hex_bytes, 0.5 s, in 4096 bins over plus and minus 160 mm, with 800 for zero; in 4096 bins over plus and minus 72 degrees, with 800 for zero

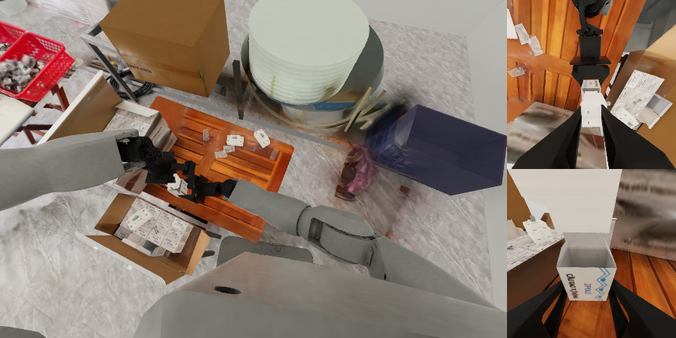R -291 807 221, -98 21 7, 7 0 100, 57. L -272 649 219, 6 100 -1, -7 0 -100, 29. Base. Head 9 69. Camera 873, 0 93 36, 100 0 0

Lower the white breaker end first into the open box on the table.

8008008008008008006B574F7CA91C8017F97F9BFF800800800800800
